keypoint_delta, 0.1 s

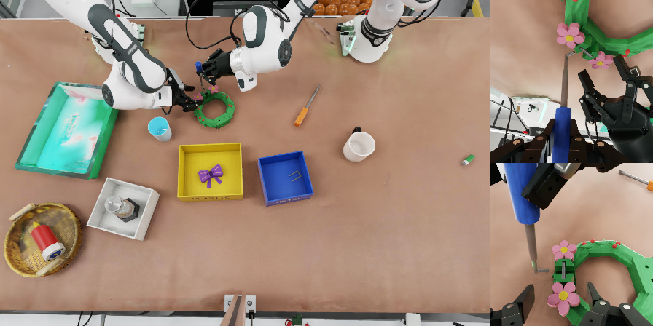R -199 985 614, 63 66 41, 53 2 -85, 66. L -166 875 647, -76 59 27, -25 12 -96, 20. Camera 1039, -1 95 32, 100 1 0

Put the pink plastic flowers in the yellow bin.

R499501498503504493497503499 L499501497499490521490495483
